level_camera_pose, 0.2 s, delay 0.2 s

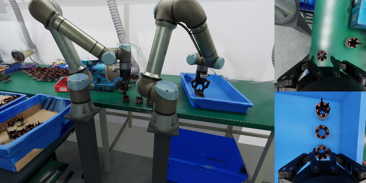R 476 485 1127, 0 100 0, -99 0 12, 50. L -80 445 1026, -1 100 0, 13 0 99, 67. Camera 519, 0 40 92, 100 0 0
R619621532500600500401500512050 L480611506499600500513500599067

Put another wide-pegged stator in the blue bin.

R619621532500600500401500512063 L480612507499600500512500599067
